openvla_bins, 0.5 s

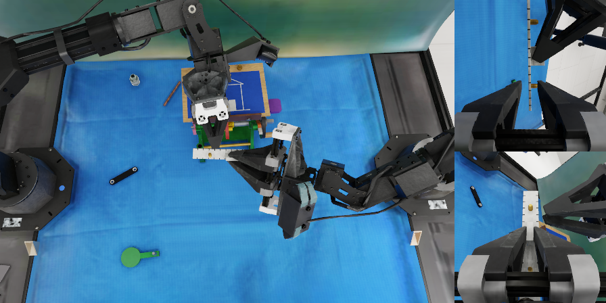R 15 14 554, -92 -25 31, 9 -89 -45, 7. L -19 -25 550, 17 87 47, 11 46 -88, 17. Camera 771, 0 -36 -93

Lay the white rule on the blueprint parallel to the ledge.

128 128 128 128 128 128 0 126 119 124 128 128 128 65
